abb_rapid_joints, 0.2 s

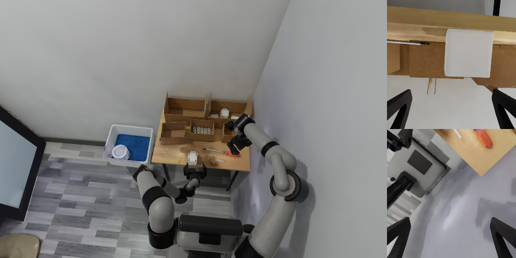R joints -123 28 -109 -79 93 67 -37, 394 -149 363, -2 0 -100, 66 -75 -2, 89. L joints -53 23 -121 -88 -114 57 -77, 409 64 76, 94 6 -35, -9 99 -6, 88. Camera -83 46 1277, 52 4 -85, 9 -100 1
T_ROB_R: MoveAbsJ [-123.0,27.5,-108.7,-79.4,92.9,66.7,-36.9], vmax, fine, tool0;
T_ROB_R: g_MoveTo 89.3;
T_ROB_L: MoveAbsJ [-52.9,22.9,-121.3,-88.4,-113.9,57.1,-76.7], vmax, fine, tool0;
T_ROB_L: g_MoveTo 88.2;

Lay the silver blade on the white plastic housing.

T_ROB_L: MoveAbsJ [-55.0,24.9,-117.1,-95.0,-106.9,51.9,-73.3], vmax, fine, tool0;
T_ROB_L: g_MoveTo 90.0;
